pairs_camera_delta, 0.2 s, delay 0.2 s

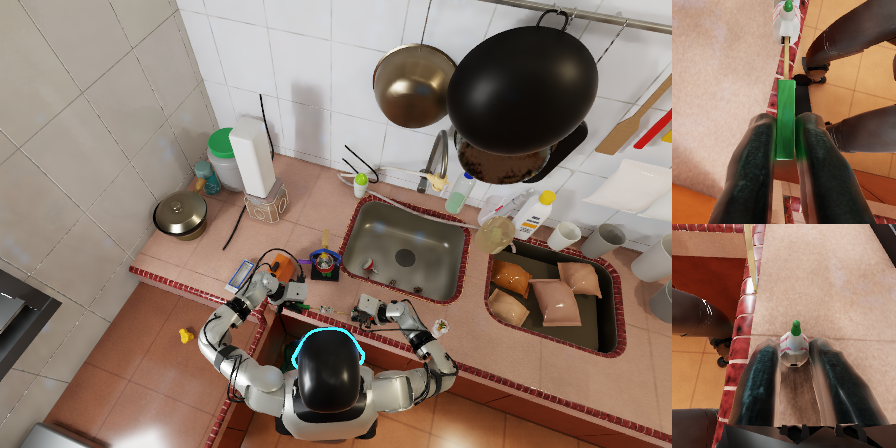R 65 288 1136, -75 15 65, 28 -81 51, 17. L -113 251 1088, 52 52 67, -12 83 -55, 10. Camera 1131, 2 -54 -84

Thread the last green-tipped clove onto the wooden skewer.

R: position x=+2 y=-6 z=-13 rotation rx=-0.5 ry=-0.3 rz=-0.1 grip=-17 | L: position x=+0 y=+0 z=+0 rotation rx=+0.0 ry=+0.0 rz=+0.1 grip=-10
